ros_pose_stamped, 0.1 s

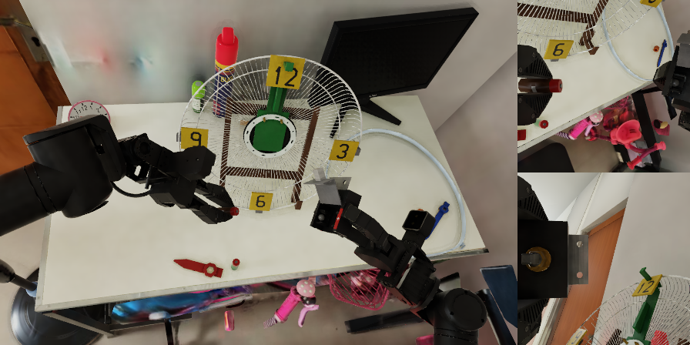R 377 -266 301, 51 73 44, 44 21 -87, 84. L 430 -83 193, -12 -65 -75, -94 31 -11, 17. Camera 158 -11 893, 44 -20 -87, -15 -98 14
right_pose: {position: {x: 0.3766, y: -0.2663, z: 0.3006}, orientation: {x: -0.519, y: 0.096, z: -0.352, w: 0.773}}
right_gripper: {position: 0.0840}
left_pose: {position: {x: 0.4302, y: -0.0829, z: 0.1928}, orientation: {x: 0.532, y: -0.769, z: 0.249, w: 0.252}}
left_gripper: {position: 0.0169}

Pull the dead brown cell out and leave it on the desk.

right_gripper: {position: 0.0435}
left_pose: {position: {x: 0.4382, y: -0.0649, z: 0.1731}, orientation: {x: 0.564, y: -0.766, z: 0.218, w: 0.220}}
left_gripper: {position: 0.0000}
